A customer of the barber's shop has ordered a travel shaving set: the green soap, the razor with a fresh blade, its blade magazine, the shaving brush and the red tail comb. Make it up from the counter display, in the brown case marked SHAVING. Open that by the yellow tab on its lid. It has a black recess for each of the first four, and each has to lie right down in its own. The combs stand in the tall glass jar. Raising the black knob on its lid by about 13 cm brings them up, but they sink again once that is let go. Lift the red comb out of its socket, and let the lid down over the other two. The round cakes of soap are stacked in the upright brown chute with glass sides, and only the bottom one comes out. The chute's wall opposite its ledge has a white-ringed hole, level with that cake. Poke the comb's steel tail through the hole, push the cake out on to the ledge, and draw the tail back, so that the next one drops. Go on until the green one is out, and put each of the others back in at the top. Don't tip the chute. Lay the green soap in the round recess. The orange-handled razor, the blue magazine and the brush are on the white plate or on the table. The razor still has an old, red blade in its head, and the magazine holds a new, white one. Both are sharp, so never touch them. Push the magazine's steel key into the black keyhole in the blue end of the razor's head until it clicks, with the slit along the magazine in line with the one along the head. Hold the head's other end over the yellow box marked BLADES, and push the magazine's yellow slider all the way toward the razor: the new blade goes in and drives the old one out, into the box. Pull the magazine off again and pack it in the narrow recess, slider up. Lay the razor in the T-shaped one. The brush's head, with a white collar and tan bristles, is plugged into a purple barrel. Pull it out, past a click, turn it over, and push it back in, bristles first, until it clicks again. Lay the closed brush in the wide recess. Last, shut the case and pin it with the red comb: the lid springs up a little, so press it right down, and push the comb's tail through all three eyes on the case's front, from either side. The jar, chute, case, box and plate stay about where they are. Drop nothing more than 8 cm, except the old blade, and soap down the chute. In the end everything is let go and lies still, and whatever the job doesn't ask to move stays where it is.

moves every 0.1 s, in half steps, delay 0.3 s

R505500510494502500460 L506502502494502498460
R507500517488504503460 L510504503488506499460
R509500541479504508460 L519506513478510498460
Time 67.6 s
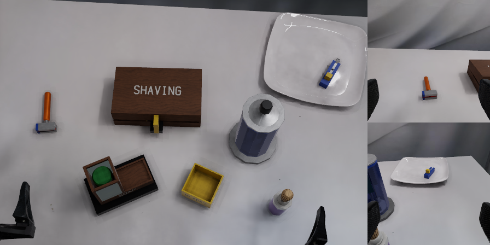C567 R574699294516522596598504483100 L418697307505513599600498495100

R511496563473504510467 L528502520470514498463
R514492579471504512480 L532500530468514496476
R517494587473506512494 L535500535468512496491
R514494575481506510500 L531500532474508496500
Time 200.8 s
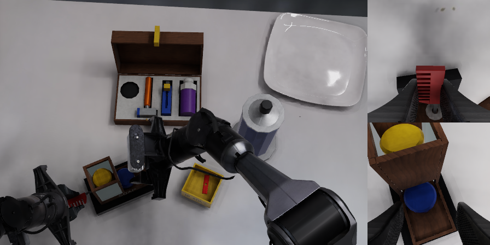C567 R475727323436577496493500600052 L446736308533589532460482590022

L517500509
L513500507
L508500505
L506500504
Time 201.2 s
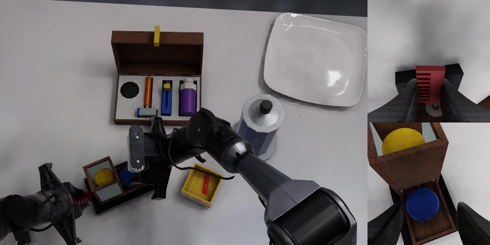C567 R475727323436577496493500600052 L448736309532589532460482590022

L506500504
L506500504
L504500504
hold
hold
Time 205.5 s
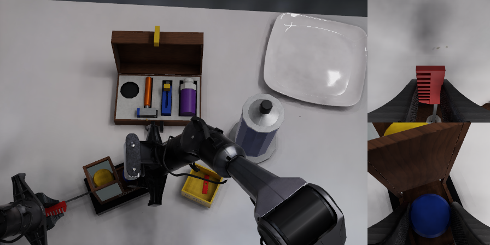C567 R472733321436577495493501600039 L436736303533589532461482590022

R511366507
R485408493
R465450485
R459480483
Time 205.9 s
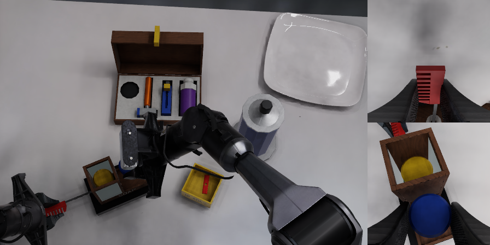C567 R472716321436577494492500600039 L436736303533589532461482590022

R456494481
R463500487
R467502492
R472500496
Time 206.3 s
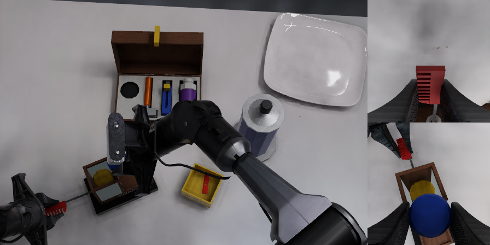C567 R468706319436577494492501600039 L436736303533589532461482590022

R476498500504504504490
R482498503504504504490
R484502505504504502490
R484506505
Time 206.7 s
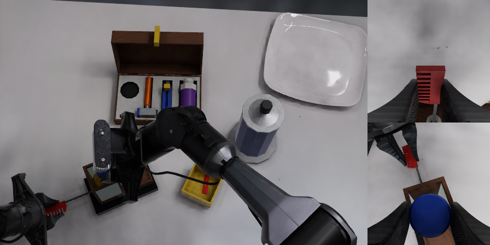C567 R463707316437577493492502600039 L436736303533589532461482590022

R484508505
R484508505
R488504507
R492500507
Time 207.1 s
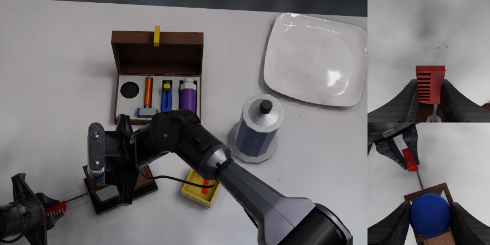C567 R461708315437577494492502600039 L436736303533589532461482590022

R495498508
R497496508
R497496508
R497496508
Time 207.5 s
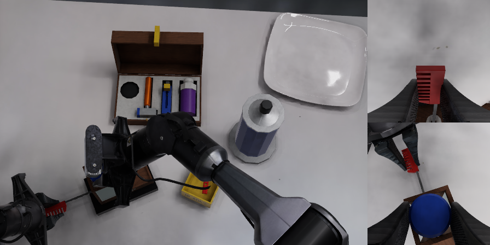C567 R460709315437577494492502600039 L436736303533589532461482590022

R496496506
R498498502
hold
hold
hold
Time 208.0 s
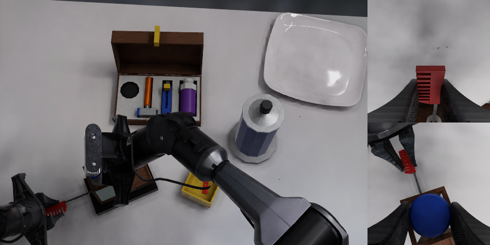C567 R459709316436577495493500600039 L436736303533589532461482590022

hold
R502504498
R502508498
R502508498
R502508500
R500508500
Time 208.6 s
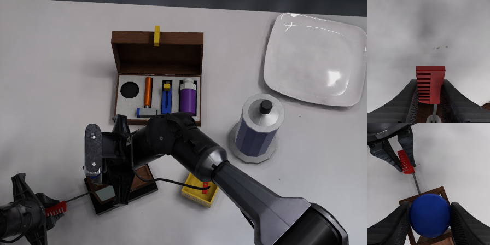C567 R459709316436577496493500600039 L436736303533589532461482590022

R500506500
R500508500
R500510500
R500508500
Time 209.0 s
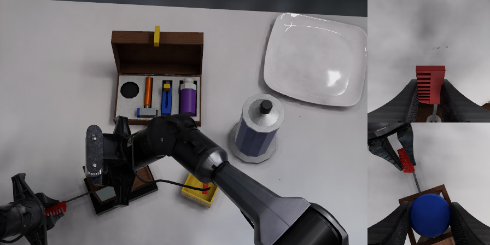C567 R460710316436577496494500600039 L436736303533589532461482590022

R500508500
R500508500498500500515
R500508498498500500515
R502506500498500500512
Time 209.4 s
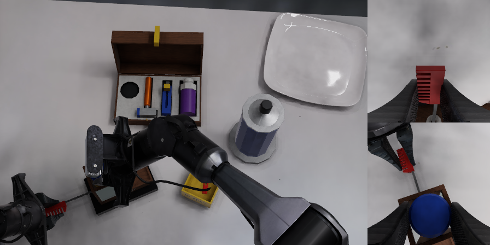C567 R459711316436577496494500600039 L436736303533589532461482590022

R502504500
hold
hold
hold
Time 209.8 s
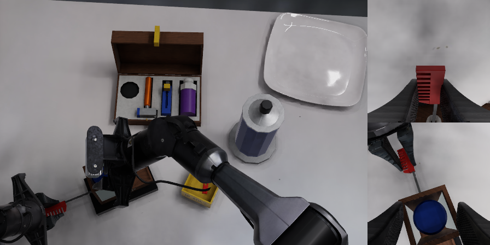C567 R459711316436577496494500600053 L436736303533589532461482590022

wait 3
R512490505
R527478512
R552484522
R571494533
R577502536
R558530526
R537552515
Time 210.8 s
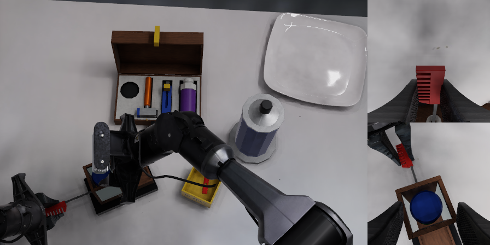C567 R464711318436577496494501600053 L436736303533589532461482590022

R523564508
R515568511
R511566513
R507540512
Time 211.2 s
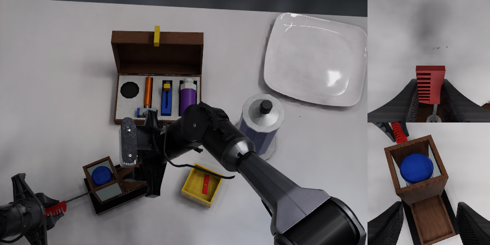C567 R473717321436577494493502600053 L436736303533589532461482590022

R505518510
R505502510 L512500505
R505498508 L525500510
R505498508 L535500513
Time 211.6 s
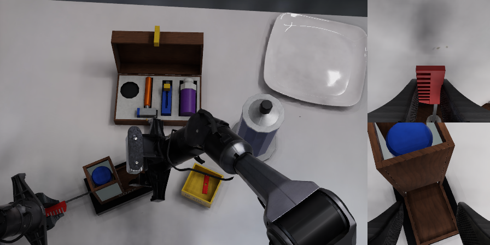C567 R474727322436577495493501600053 L436736303533589532461482590022

R505498508 L537500517
R504498506 L540498521
R502500504 L536496523
L527496518
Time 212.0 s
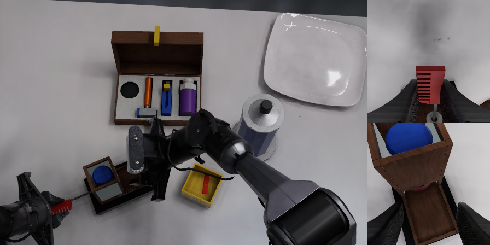C567 R474727322436576495493501600053 L439736304533589533460481590022

L523498514
L521500512
L521500512
L519500511
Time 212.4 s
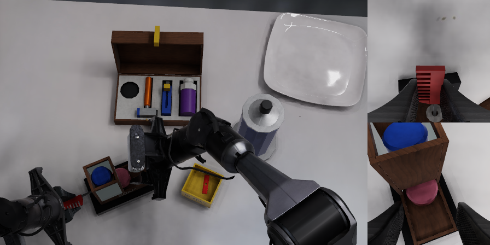C567 R475727323436576495494501600053 L444736306533589532459483590022

L519500511
L519500511
L521500510
L515500507
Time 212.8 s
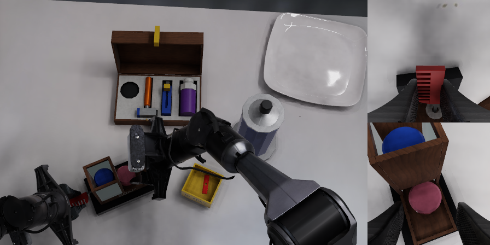C567 R475727323436576496494500600053 L447736308533589532459483590022

L510500505
L506500504
L506500504
L506500504
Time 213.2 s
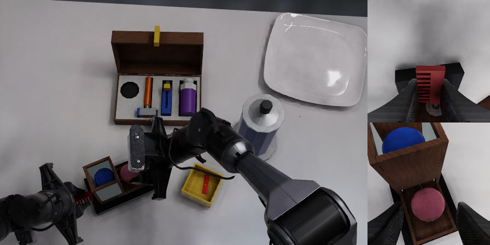C567 R475727323436576496494500600053 L449736309533589532459483590022

L506500504
L504500504
hold
hold
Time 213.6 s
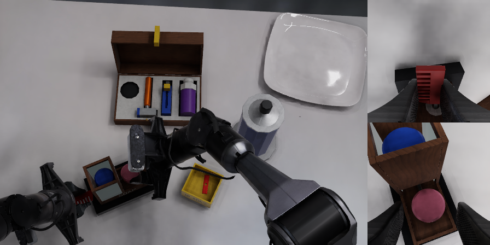C567 R475727323436576496494500600053 L449736309533589532460482590022

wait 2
L486500495
L471500488
R488512497 L459502483
R478524496 L452502480
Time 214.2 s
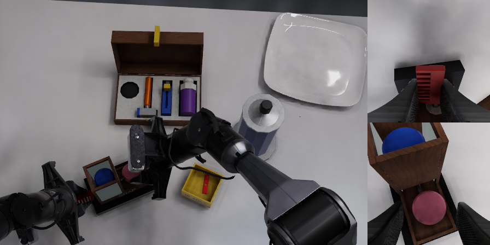C567 R475727323436576496494500600053 L450736309533589532461482590022

R480522496 L467502483
R481520493 L469502482
R486518495 L469502482
R488518495 L469502482
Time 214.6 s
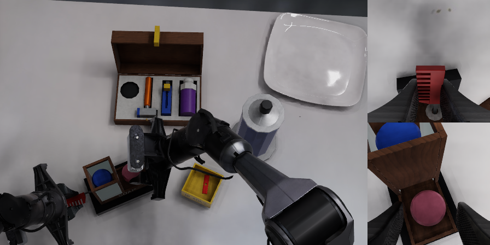C567 R474729323436577496495501600053 L445736307533589531463482591022

R492512495 L477502486
R493508492 L481502487
R493506492 L481502487
R495506490 L481502487
